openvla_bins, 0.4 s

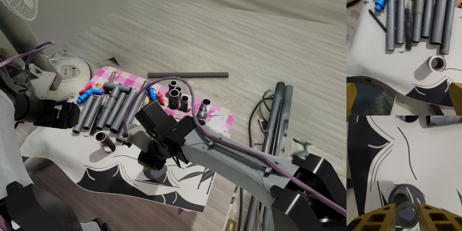R -75 117 645, -43 34 84, 38 -77 51, 21. L -309 -3 578, 5 11 99, 99 12 -6, 94. Camera 701, 0 -56 -83

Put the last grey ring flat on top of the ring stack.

125 132 131 127 127 127 28 128 128 128 128 128 128 255
